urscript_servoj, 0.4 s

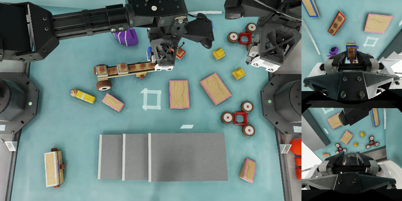R joints -20 -23 24 0 89 0, 83 -243 234, 0 -1 -100, 93 -36 0, 46. L joints 15 38 -33 2 95 8, 131 -10 107, -1 19 -98, -99 -11 -1, 31. Camera -131 8 668, 21 -1 -98, 0 -100 1
servoj([-0.3530, -0.3974, 0.4126, -0.0004, 1.5586, 0.0031]) # right
rq_move(78) # right
servoj([0.2577, 0.6707, -0.5700, 0.0312, 1.6524, 0.1405]) # left
rq_move(137) # left

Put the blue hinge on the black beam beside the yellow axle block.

rq_move(75) # right
servoj([0.2459, 0.6593, -0.5118, 0.0377, 1.5944, 0.1322]) # left
rq_move(255) # left
